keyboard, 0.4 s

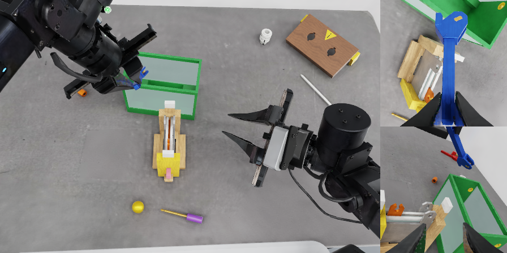R 101 491 259, -85 27 45, 31 -45 84, 28. L -74 458 323, 38 90 20, 81 -43 41, 10. Camera 704, 5 89 46, 100 -5 0

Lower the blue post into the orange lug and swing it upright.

R> r4 s5 k1 e2 j4 L> d69 r11 s25 k23 q8 l21 x10
